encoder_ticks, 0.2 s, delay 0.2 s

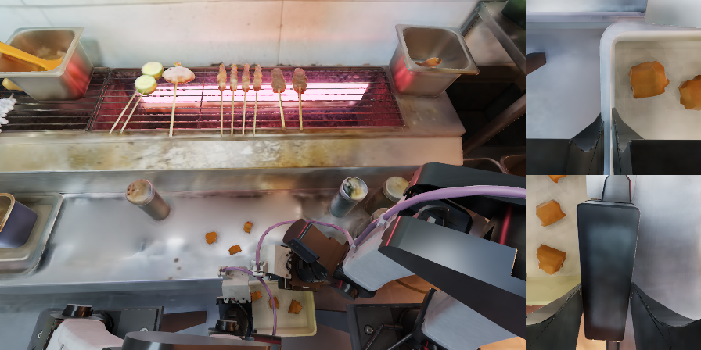R joints 54 110 17 26 -14 -29, 111 -97 42, 2 44 -90, 100 -7 -1, 38. L joints -97 137 38 11 -33 -98, 34 37 -31, 54 -9 -84, 1 -99 12, 4. Camera 42 -5 699, 47 -2 -88, -1 -100 1
2658,3296,2238,2338,1885,1714,38,945,3610,2480,2178,1670,927,4

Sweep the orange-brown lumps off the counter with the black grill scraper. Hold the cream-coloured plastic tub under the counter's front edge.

2602,3164,2327,2109,1825,1606,0,945,3610,2480,2178,1670,927,0
